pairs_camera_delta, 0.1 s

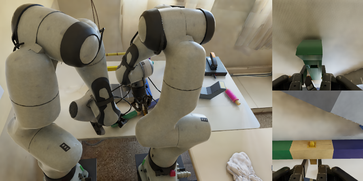R 47 127 1103, 22 90 37, 83 -37 41, 24. L -63 152 1071, 54 20 81, -55 -65 53, 34. Camera 922, 7 -67 -74

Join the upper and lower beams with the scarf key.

R: position x=+1 y=+1 z=-1 rotation rx=-0.1 ry=-0.4 rz=+0.2 grip=+10 | L: position x=-1 y=-1 z=+0 rotation rx=+0.0 ry=-0.2 rz=-0.3 grip=+14
